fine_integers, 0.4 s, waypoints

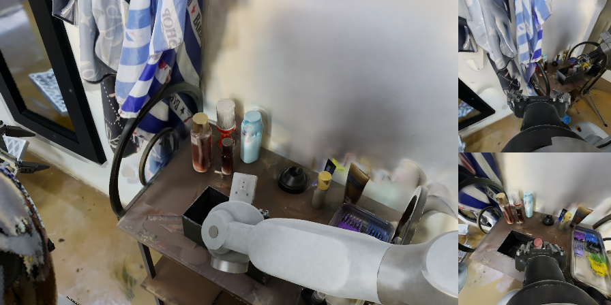R 486 47 124, 59 24 -77, 38 -92 0, 39. L 300 458 233, 75 -31 -59, -39 -92 -3, 102. Camera 17 -229 947, 54 38 -75, 58 -82 0
48642,4723,12389,-27824,-5506,-10072,3915,29993,45817,23306,26059,-5546,13370,10180

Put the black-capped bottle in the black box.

49686,5881,14699,-27826,-5488,-10109,4742,29993,45817,23307,26059,-5546,13370,10180
